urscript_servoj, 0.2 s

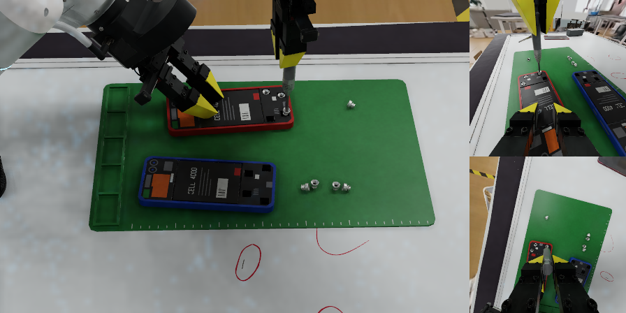R joints -114 36 -9 82 -72 24 -153, 835 -51 122, 1 -2 -100, -97 -24 0, 14. L joints 78 36 47 70 25 38 19, 846 42 42, -18 -68 -71, -97 26 -1, 25. Camera -4 29 846, 68 -1 -73, -2 -100 0
servoj([-1.9891, 0.6306, -0.1578, 1.4237, -1.2564, 0.4121, -2.6753]) # right
rq_move(214) # right
servoj([1.3696, 0.6308, 0.8264, 1.2245, 0.4448, 0.6665, 0.3341]) # left
rq_move(183) # left

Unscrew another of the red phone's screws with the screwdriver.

servoj([-1.9976, 0.6585, -0.1289, 1.4418, -1.2550, 0.3977, -2.6284]) # right
rq_move(255) # right
servoj([1.4037, 0.6338, 0.7919, 1.2405, 0.4551, 0.6596, 0.3164]) # left
